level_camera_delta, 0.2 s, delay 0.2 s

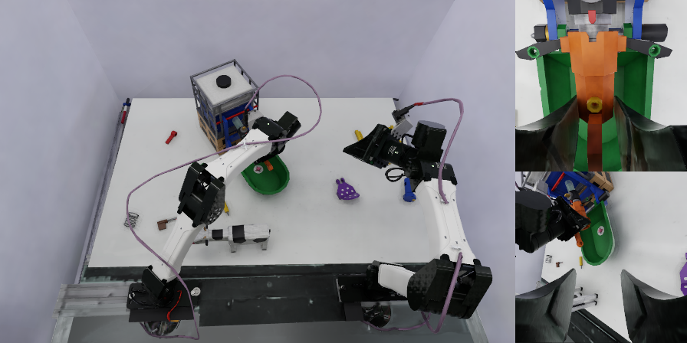R 284 710 501, -59 41 69, 70 70 18, 49. L 20 869 591, -32 77 55, 86 -1 52, 36. Camera 981, 2 86 52, 100 -2 0

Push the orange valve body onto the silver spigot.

R500500500500500500501 L492497513502498502464
